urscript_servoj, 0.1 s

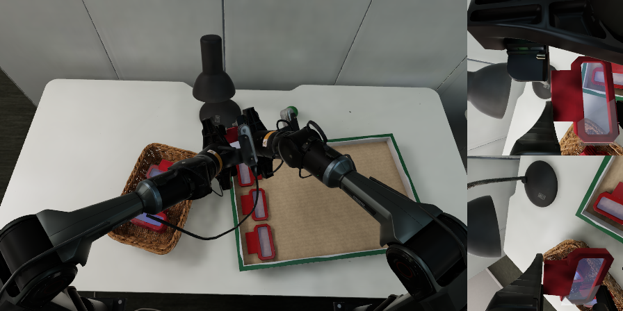R joints 35 101 -74 8 28 90, 385 -29 216, 46 43 -77, -73 -31 -61, 91. L joints -48 100 -69 50 29 -7, 370 16 227, 69 -24 -68, -72 -28 -63, 70. Camera 0 0 889, 46 0 -89, 2 -100 1
servoj([0.6187, 1.7634, -1.2975, 0.1316, 0.4951, 1.5695]) # right
rq_move(27) # right
servoj([-0.8452, 1.7414, -1.2006, 0.8679, 0.5070, -0.1276]) # left
rq_move(79) # left

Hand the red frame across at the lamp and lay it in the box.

servoj([0.6188, 1.7699, -1.3096, 0.1330, 0.4785, 1.5705]) # right
rq_move(35) # right
rq_move(105) # left
